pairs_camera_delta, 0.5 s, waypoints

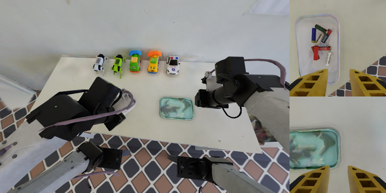R 259 23 477, 7 18 98, 99 7 -8, 26. L -113 70 453, 17 13 98, 64 74 -21, 31. Camera 563, -3 -44 -90

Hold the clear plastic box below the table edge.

R: position x=+0 y=+1 z=+0 rotation rx=-0.2 ry=+0.5 rz=-0.2 grip=+1 | L: position x=+7 y=+4 z=-1 rotation rx=-2.0 ry=+1.8 rz=-0.3 grip=+1
